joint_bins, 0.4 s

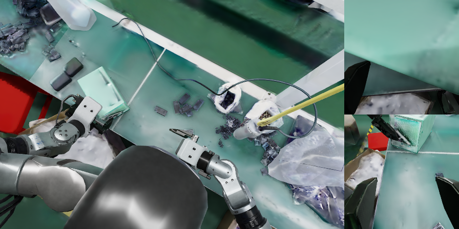R joints -30 -39 47 -23 22 13 40, 154 55 99, -7 94 -34, 100 7 0, 62. L joints 70 79 10 -34 -57 -13 22, 124 284 48, 67 7 -74, -8 -98 -17, 82. Camera 110 13 728, 18 11 -98, 54 -84 0

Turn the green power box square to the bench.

131 122 124 127 130 123 131 194 132 142 148 157 125 129 88 255
